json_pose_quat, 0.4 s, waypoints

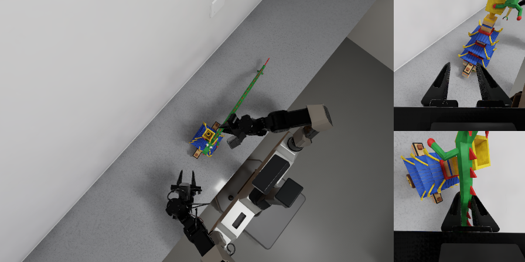R 335 -67 301, 64 43 -64, 75 -19 63, 19. L 320 180 280, 58 -74 -34, -78 -62 2, 45. Camera 294 142 1303, 11 -12 -99, -75 -67 0
{"right": {"position": [0.335, -0.067, 0.301], "rotation": [0.078, 0.647, 0.633, 0.419], "gripper": 0.019}, "left": {"position": [0.320, 0.180, 0.280], "rotation": [0.255, 0.741, -0.350, 0.513], "gripper": 0.045}}

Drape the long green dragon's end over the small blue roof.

{"right": {"position": [0.337, -0.070, 0.285], "rotation": [0.082, 0.648, 0.632, 0.417], "gripper": 0.000}, "left": {"rotation": [0.255, 0.741, -0.351, 0.513]}}
